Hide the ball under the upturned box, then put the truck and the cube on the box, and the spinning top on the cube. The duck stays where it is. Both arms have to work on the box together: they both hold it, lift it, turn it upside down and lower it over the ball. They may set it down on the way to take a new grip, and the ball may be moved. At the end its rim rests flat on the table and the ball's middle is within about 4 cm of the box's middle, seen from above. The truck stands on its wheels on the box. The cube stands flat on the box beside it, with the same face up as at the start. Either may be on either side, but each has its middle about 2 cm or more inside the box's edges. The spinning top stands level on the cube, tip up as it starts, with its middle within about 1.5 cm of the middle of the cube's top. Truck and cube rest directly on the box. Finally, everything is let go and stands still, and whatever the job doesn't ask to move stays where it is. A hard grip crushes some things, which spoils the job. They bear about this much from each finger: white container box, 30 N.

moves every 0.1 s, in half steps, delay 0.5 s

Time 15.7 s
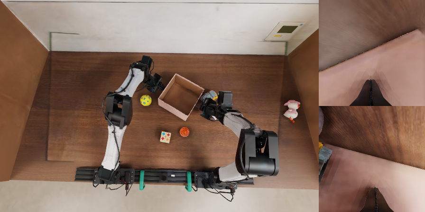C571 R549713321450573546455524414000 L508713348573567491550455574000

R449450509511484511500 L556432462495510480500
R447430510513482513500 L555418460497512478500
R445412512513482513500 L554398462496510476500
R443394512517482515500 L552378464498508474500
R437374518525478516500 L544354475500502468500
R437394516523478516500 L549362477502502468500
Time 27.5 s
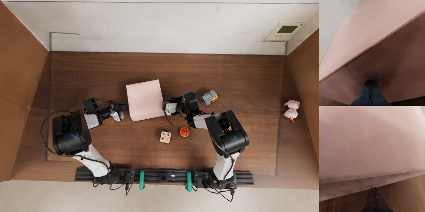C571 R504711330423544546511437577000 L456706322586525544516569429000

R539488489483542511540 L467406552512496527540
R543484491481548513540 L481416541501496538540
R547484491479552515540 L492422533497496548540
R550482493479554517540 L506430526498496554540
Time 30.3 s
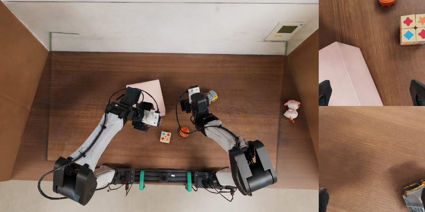C571 R544700331497565576598487515094 L491688297548588506475520405081

R552498504491560515500 L505538482494486526500
R550500505491558515500 L505536488496488524500
R548500505491558515500 L502530498499488522500
R544500505493558513500 L500530502499488520500
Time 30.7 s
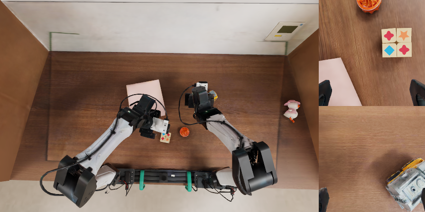C571 R552696332512571570599495489094 L498692288540592501474512404081

R540504505493558513500 L499526508501490518500
R536506506493556511500 L499522512503490516500
R528504504496542506500 L497510520507492512500
R526504504498540506500 L497504522509492509500
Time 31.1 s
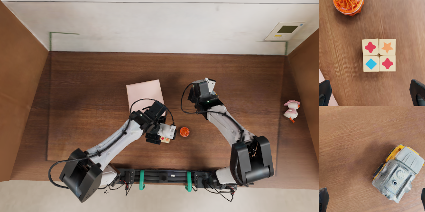C571 R559697332523579557593500463094 L502698281531595493474501403081

R524506500496538504500 L500502524511494509500
R524508500494538504500 L502502524511494509500
R520512501494536504500 L500500526511496507500
R516512501494534504500 L500496530511494507500
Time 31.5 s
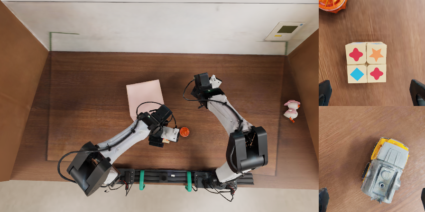C571 R563699333530585543580502440094 L503704278524596488476494403081

R514514501494534506500 L502494530512496505500
R510512499496528504500 L502492532512496505500
R508506497498520502500 L502486532514496503500
R506502496500512500500 L502486534514496503500
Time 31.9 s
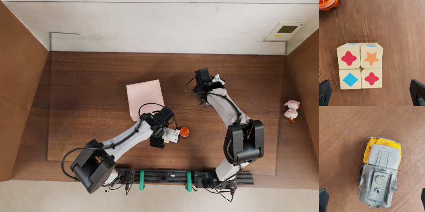C571 R566700333533589533568502427094 L503707276521597486477491403081

R506500496500506498500 L502486534514496503500
R506500496 L502484534514496503500
R508500495 L500488528512496503500
R508500495 L497494518508496501500
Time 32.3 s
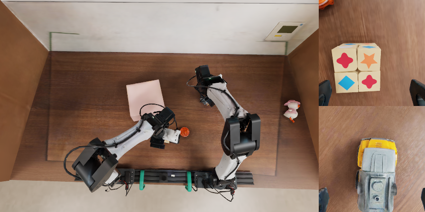C571 R567703333534591525557501418094 L503708276519597484477489403081

R506500498 L495498510
R506500498 L499496508
R506500500 L500496504
R504500500 L502496502
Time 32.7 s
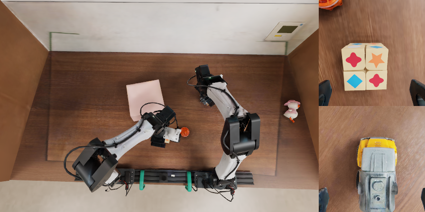C571 R567703333534591524555502416094 L504707278519597488478493403081

L502496502
L502496502
L502496502
L502496500
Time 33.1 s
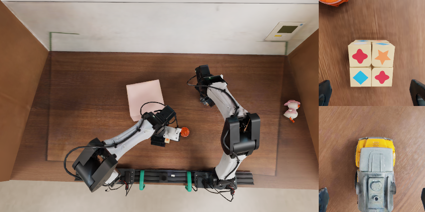C571 R567703333534591524554502416094 L504707279517598490479494402081

hold
hold
hold
hold
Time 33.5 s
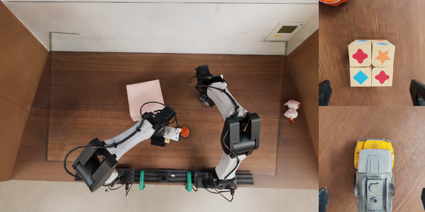C571 R568703333535591523554501416094 L504707279517598491479494402081

hold
L514524497500502500500
L528552494
L515554489496502504500
L498568474489502511500
L488570473489502511500
L486568471489502511500
L478572469489502515500
L470572466487502521500
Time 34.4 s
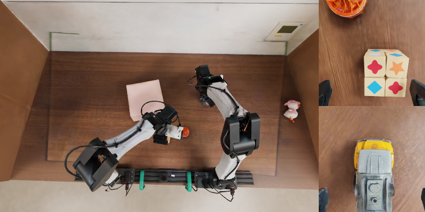C571 R568703333535591523554501416094 L508707282523597495479500402081

L466574464486502523500
L464572464486502523500
L464572464488502523500
L464572464488502523500
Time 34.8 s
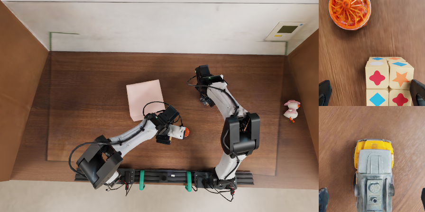C571 R568703333535591523554501416094 L512709283527596496478502402081

L464572464488502523500
L464574464488502523460
L464576464488502523460
L460574469490502525460
L456572475490500527460
L454572477492500529471
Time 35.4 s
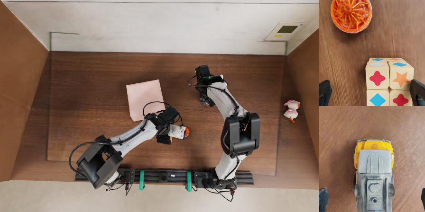C571 R568703333535591523554501416094 L512709283528596496479502402081

L453572483494500528494
L447544486494496528500
L445518488494494528500
L428476501496486526500
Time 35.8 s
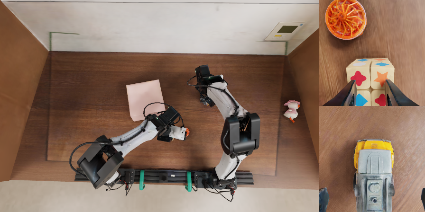C571 R568703333535591523554501416094 L514709281531595493477500403018

L421436513497482520500
L421406541503478510500
L430392565508480499500
L423406575508482499500
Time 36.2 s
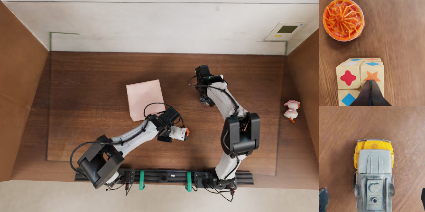C571 R568703333535591523554501416094 L513709281529595492477499403000

L417424578504486502500
L425448575502490502500
L437466570502494502500
L444484564500498502500
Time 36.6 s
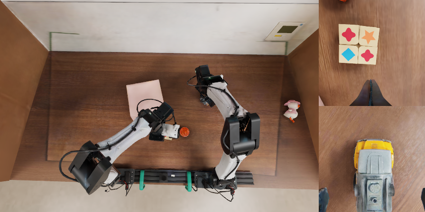C571 R568703333535591523554501416094 L500699282519598490488492401000

L461502543494500504500
L463514545492498503500
L463518551492496503500
L460522559492494503500
